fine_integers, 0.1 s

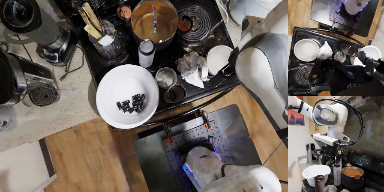R 347 -105 330, -20 21 -96, -23 94 25, 74. Camera 351 167 916, 6 -3 -100, -37 -93 0
34698,-10506,32991,3799,-29266,-3524,7388

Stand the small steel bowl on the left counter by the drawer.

40462,-7982,26686,7854,-28712,-3267,3272
